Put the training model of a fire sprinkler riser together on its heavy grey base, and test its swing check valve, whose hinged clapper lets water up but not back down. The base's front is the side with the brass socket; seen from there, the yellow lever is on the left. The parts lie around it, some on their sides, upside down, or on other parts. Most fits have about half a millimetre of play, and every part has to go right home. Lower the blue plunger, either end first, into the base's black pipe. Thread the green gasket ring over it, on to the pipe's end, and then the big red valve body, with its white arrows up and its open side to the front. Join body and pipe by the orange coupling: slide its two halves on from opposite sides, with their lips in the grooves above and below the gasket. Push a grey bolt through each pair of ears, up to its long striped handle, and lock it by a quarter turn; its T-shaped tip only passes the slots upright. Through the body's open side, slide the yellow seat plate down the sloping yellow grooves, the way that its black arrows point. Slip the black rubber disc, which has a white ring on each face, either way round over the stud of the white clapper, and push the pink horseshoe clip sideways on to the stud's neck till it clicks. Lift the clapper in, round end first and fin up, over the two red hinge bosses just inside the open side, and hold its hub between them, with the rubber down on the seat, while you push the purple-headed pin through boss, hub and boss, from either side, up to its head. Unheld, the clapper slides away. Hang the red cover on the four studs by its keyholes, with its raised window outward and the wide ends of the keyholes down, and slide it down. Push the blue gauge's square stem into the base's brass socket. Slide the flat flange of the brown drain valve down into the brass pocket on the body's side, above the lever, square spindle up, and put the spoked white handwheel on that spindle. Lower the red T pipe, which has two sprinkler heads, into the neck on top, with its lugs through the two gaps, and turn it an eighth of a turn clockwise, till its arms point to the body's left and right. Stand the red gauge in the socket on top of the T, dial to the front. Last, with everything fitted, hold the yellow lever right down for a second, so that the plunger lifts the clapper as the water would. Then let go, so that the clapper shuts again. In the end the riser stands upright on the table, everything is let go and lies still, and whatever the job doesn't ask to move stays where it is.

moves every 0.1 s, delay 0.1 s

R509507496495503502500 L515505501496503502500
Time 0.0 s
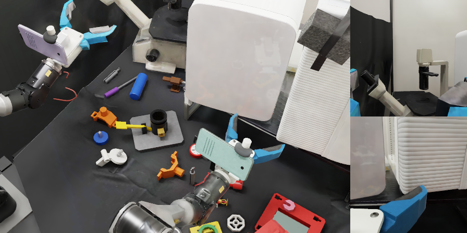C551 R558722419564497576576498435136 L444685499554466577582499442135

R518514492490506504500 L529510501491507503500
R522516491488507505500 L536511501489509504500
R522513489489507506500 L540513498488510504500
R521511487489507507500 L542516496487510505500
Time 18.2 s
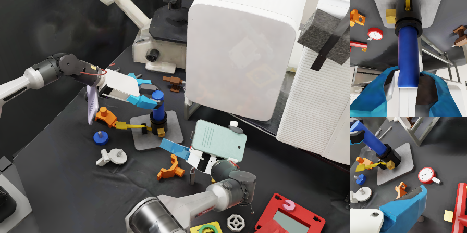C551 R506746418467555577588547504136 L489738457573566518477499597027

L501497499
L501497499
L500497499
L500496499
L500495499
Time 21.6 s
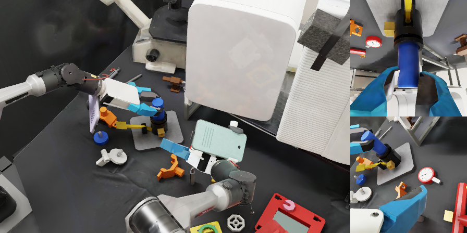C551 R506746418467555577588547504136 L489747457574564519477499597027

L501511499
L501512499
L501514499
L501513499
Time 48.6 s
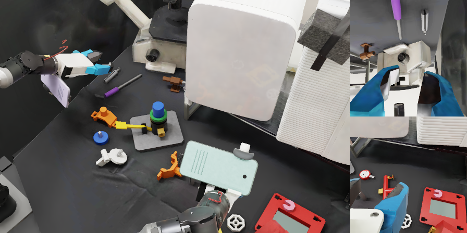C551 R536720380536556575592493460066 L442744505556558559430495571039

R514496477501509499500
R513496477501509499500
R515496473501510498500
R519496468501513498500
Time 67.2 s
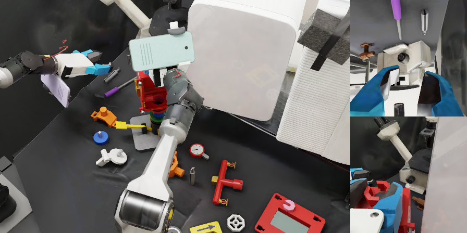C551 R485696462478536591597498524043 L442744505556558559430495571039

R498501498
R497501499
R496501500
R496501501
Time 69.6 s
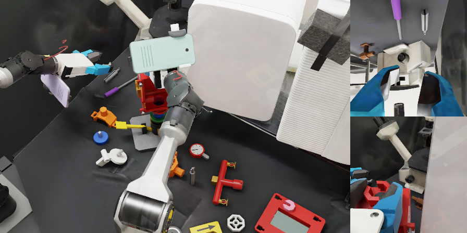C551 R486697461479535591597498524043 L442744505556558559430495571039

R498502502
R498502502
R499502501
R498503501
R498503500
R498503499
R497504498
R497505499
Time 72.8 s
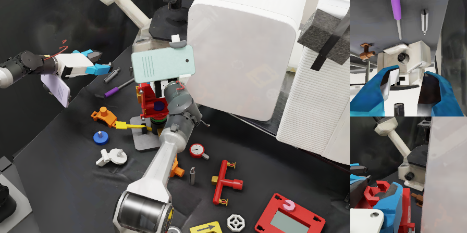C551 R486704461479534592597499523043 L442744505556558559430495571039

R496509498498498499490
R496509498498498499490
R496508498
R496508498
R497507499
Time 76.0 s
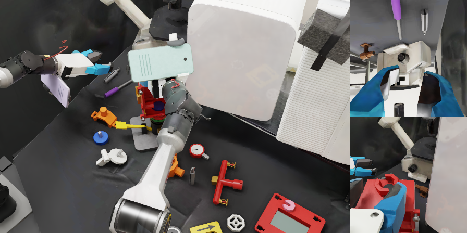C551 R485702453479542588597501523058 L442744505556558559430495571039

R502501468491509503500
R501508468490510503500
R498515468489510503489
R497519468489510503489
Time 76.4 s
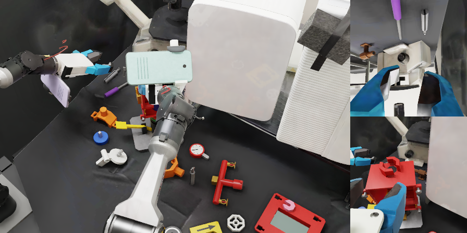C551 R485705441487555583599505512053 L442744505556558559430495571039

R498519470489509503495
R498521471489509503493
R498522471489509503493
R497522473490509503500
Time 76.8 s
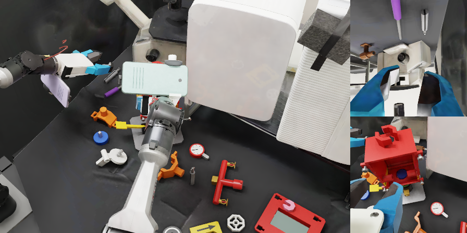C551 R485715430494567574600509501042 L442744505556558559430495571039

R497524473490510503493
R497525474489510503493
R497525475489509502500
R497526476489509502493
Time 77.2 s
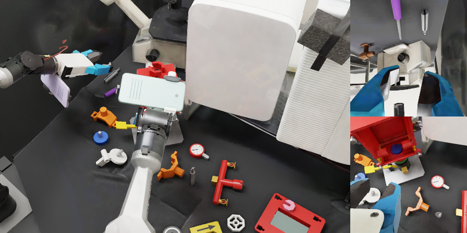C551 R483726421499578562599510489035 L442744505556558559430495571039

R497528476489509503493
R497527477490509503500
R497529478490509503493
R496531479489509503493
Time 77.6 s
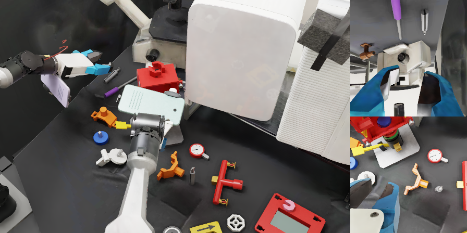C551 R483735413502586551597510479027 L442744505556558559430495571039

R497530481489509503500
R497533482488509503495
R497537483487509503500
R496536485487509502500
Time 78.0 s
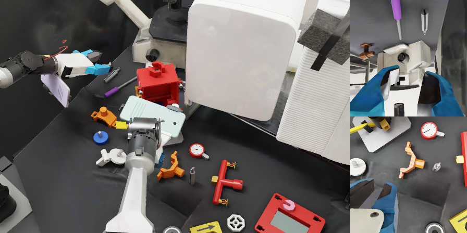C551 R482745405504592539594509468019 L442744505556558559430495571039

R497538487487509502500
R497537489487509502500
R498534491489508503500
R498523494492506502500
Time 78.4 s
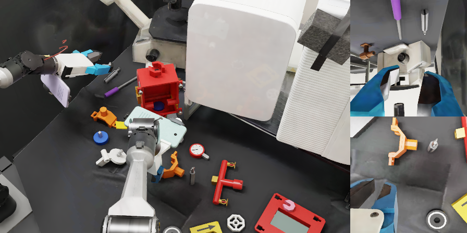C551 R482759400505598521590505457018 L442744505556558559430495571039

R499518501494504502500
R499516506495504502500
R499514509496504502500
R500510510497504502500
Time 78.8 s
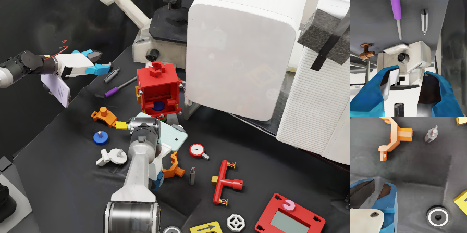C551 R482766400505599513589502454018 L442744505556558559430495571039

R500507509498504502500
R499506509499503502500
R499506508498503502500
R499506507498503502500
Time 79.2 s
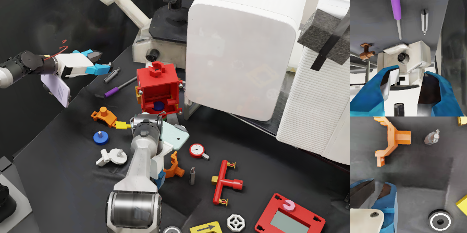C551 R483769402505599509588500452018 L442744505556558559430495571039

R499506507499504502500
R498503506500503502500
R497501505
R497499505
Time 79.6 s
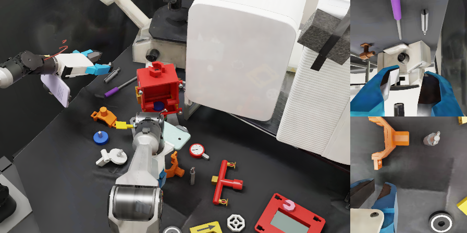C551 R483770402505600507587499450018 L442744505556558559430495571039

R497498505
R497498505
R497498505
R497499504
R497500503
R498500502
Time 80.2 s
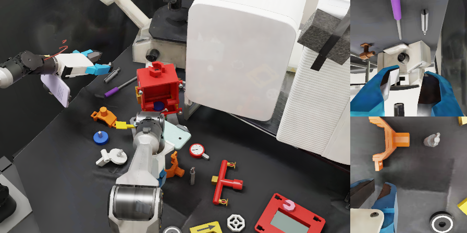C551 R483770403504600508586500450018 L442744505556558559430495571039

hold
hold
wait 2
R503505506
R506508511
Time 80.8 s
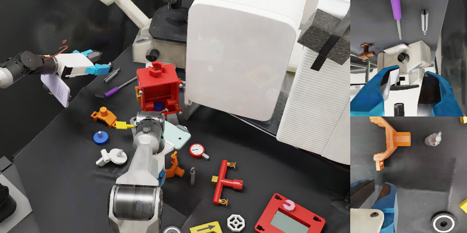C551 R483770403504600507586501449018 L442744505556558559430495571039

R506508512
R505507513
R504506513
R504506513
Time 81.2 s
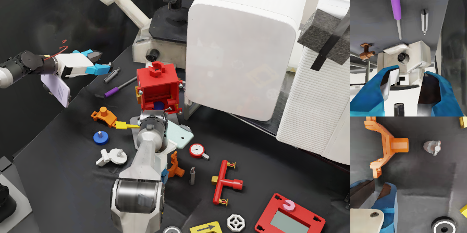C551 R485773405504600506585500448018 L442744505556558559430495571039

R504505512502500500500
R504505511
R504504511
R503504511
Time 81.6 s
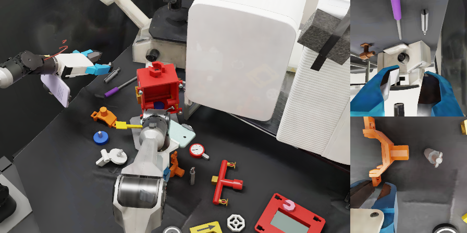C551 R486775408503600506585500447018 L442744505556558559430495571039

R502502509
R501501507
R501500506
R501500505
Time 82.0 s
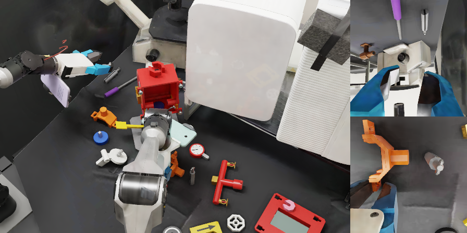C551 R486776409503600506585500447018 L442744505556558559430495571039

R501500505
R500500504
R500499503
hold
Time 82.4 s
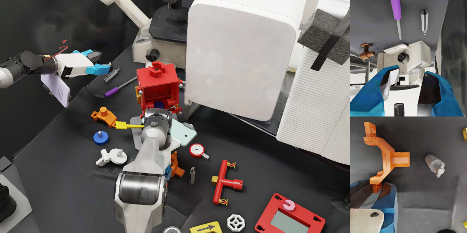C551 R487776410503600507585501447018 L442744505556558559430495571039

hold
hold
R500500500500500499482
R500500500500500500482
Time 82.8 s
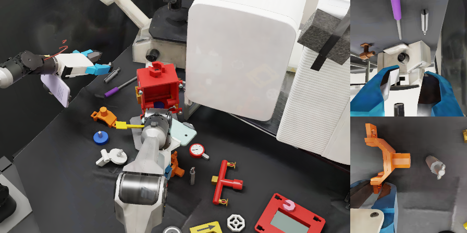C551 R487776410503600507585501448007 L442744505556558559430495571039

R500500500500500500494
R500500500500500500494
R500500500500500500494
R500491500 L504494487502503502500
R500482499 L508489473504507503500
R500475498 L513485463506510504500
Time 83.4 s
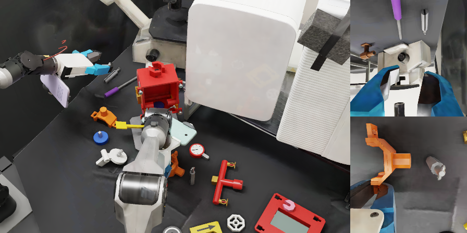C551 R487775411504600508585501448006 L442743504556558560430494571039

R500479495 L512489468505509504500
R499472487502497498494 L513491467506511505500
R499465481506494496494 L513490464508514507500
R500466480506494496494 L513492466508514507500
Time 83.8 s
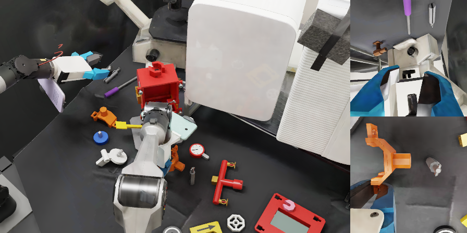C551 R486766411504599512586503449006 L445738493560555558439485577039

R501467476506489493494 L515490463509516507500
R502467473506485490494 L515488461510518508500
R503476478504488492494 L513492470507514506500
R504477481504487491494 L513492469508515506500
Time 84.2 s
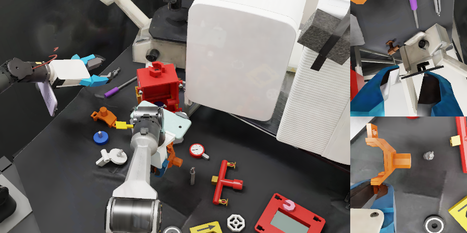C551 R485755405509597521592500460006 L447734483565554554454471584039

R504477482505485489494 L513490466509517507500
R506475482506482487494 L515488461511520509494
R505474485506480486494 L516487459512521509494
R505476489505480486494 L515485460512522509495
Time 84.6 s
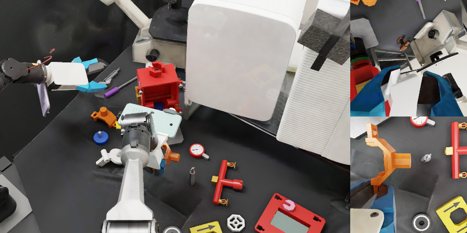C551 R485748401515594530597492477006 L450730473570553548472458587033

R506478491505480485494 L514485461513522509500
R507479492504480485494 L514484461513522509500
R507479493504480484494 L514485460513522509500
R507480496504480484494 L513485460513522509500
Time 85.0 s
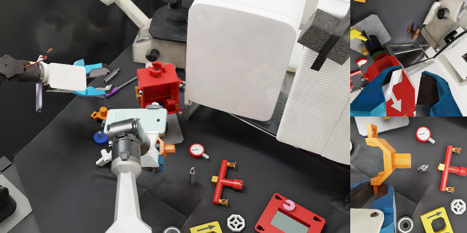C551 R485741399520590539598479499006 L453725462575553539496444583031

R507480497503481484494 L512487459513521510500
R507481499502481484494 L512487458514521510500
R507481501502481483494 L512487456514521510500
R508482502503481484494 L512486455513520509500
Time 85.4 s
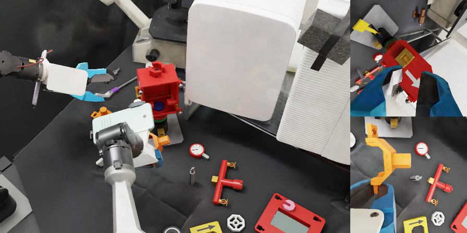C551 R485736400524585547591464519006 L457720450578555530520433572031

R508482504504482485494 L511485455512520509500
R507485503503486489494 L508489464509515507500
R505487506504487490494 L508490464507512506500
R504487508505487491494 L509490462506511506500
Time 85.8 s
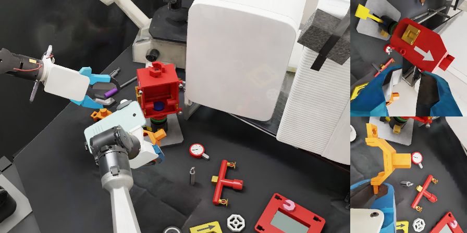C551 R487732400525582551583455532006 L460715439579557523535427559031

R504486510506487490494 L510487459506511506500
R504488508505490492494 L506490469504507504500
R504486511506487491494 L502495483501503503500
R504484514507483489494 L500500493
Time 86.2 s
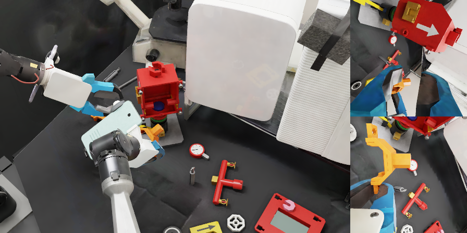C551 R487730402524579557575448541006 L462711428579559518544425550031

R504482520508480487494 L500501497
R505481524508480487494 L500502498
R504485518506486490494 L500503498
R502488517505489493494 L500503498
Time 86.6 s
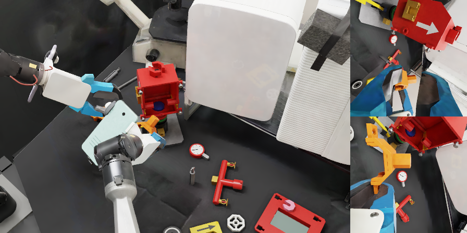C551 R488726408520572566558437551006 L462710427578559519545425549031

R502491515504492495494 L501503498
R502492516504493496494 L501502499
R501493515503494496494
R501494514503495496494
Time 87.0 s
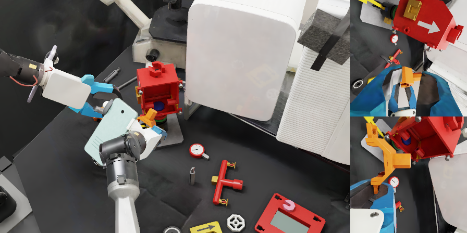C551 R489724412518569570550433554006 L462710426578560518545426550031

R501494514503495497494
R501493514503496497494
R501492514503496497494
R500492512503496497494
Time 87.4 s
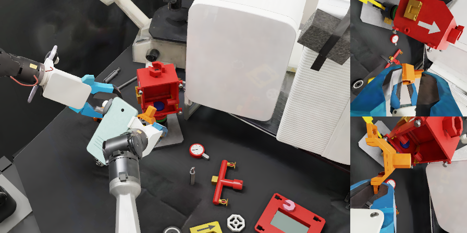C551 R489724415517568571546431556006 L462711427578560518545426550031

R501492510503497498494
R501493507502498499494
R501494506
R500494505
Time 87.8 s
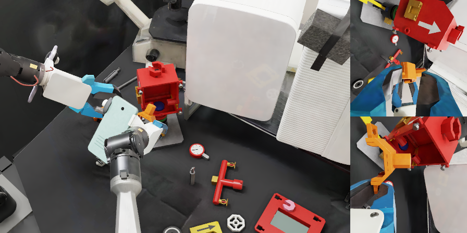C551 R489724416516568572544430556006 L462711427578560518546426550031

R500495505
R501495504
R501496503
R501498502
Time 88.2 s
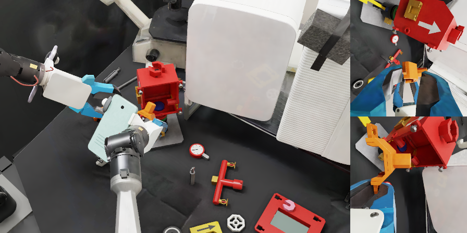C551 R489723417515567573544429556006 L462711427578560518546426550031

hold
hold
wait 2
L504506499497498500500
L507512498494496500500
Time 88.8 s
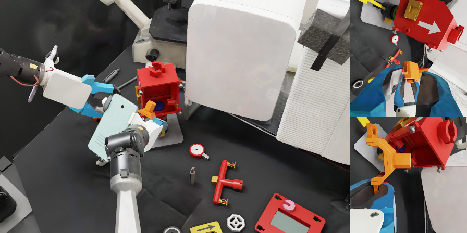C551 R489722418515567573543429556006 L462711426578560518546427550031

L507511499494496500500
L508510503497497499500
L509508505
L510507505
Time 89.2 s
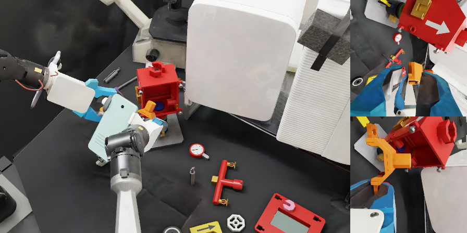C551 R489722418515567573543429556006 L464714425577562517545429555031

L507504504
L506504504
L507505505
L508506505
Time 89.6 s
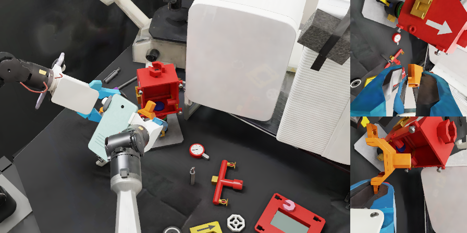C551 R489722418515567573543429556006 L466716426577561517544429555031

L508506505
L506504504
L503502503
L502501503
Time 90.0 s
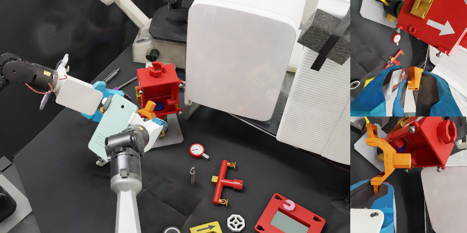C551 R489722418515567573543429556006 L468717426577561517544429555031

L501501502
L501501502
L501501502
L501500502
hold
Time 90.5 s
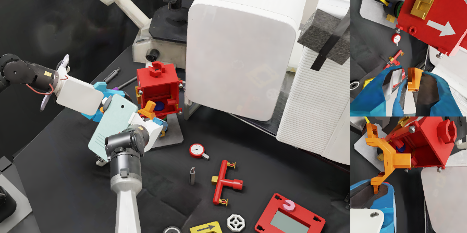C551 R489722418515567573543429556006 L469718427577561517544429555031

hold
hold
hold
L500502500500500500489
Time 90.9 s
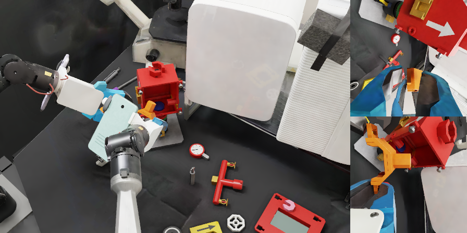C551 R489722418515567573543429556006 L469718427577561518543429555031

L500504501500500500489
L500504500500500500475
L500501500500500500479
L500499499500501500494
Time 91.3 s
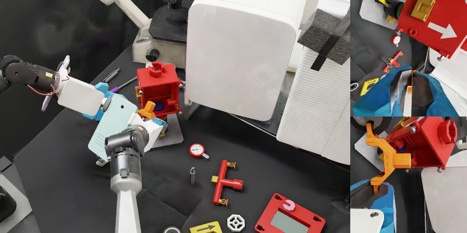C551 R489723418515567573543429556006 L469719428577561518543429556004

L499500498
L499500498
L499500498
L499500498
L499500498
L499500497
L499501497
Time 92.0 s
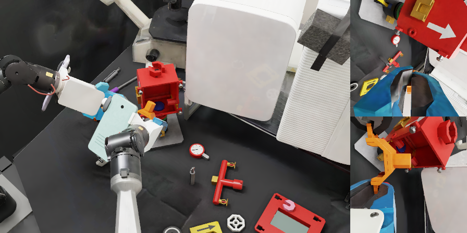C551 R489723418515567573543429556006 L469719428577561518543429556004

L499501497
L499501497
L499501497
L499501498
